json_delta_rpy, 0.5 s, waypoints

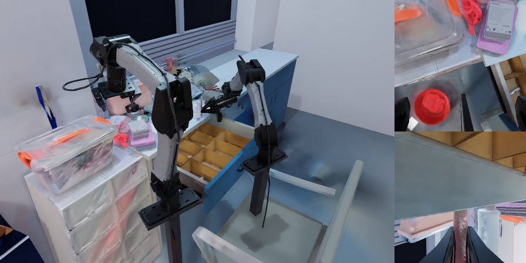R 487 -248 34, 46 80 -39, -87 49 -1, 14. L 271 276 308, 45 -1 -89, 1 -100 2, 98. Camera -552 489 702, 70 -47 -54, -56 -83 0

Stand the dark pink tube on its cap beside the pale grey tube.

{"right": {"position": {"x": 0.2, "y": -0.1, "z": 1.5}, "rotation": {"roll": -0.5, "pitch": 0.2, "yaw": -0.3}, "grip": 0.30}, "left": {"position": {"x": 0.0, "y": -0.1, "z": 0.1}}}
